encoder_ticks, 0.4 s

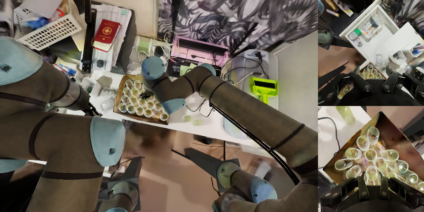R joints 115 -62 92 -121 -90 -1, 519 91 71, 0 0 -100, -45 89 0, 47. L joints 76 -97 108 -100 -90 50, 447 335 241, -1 2 -100, 89 45 0, 88. Camera 324 127 722, 19 -11 -98, -14 -99 8
3360,1347,3099,669,1019,2040,47,2915,942,3276,908,1027,2618,88

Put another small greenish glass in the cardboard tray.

3341,1248,3117,751,1019,2021,62,2915,942,3276,908,1027,2618,88
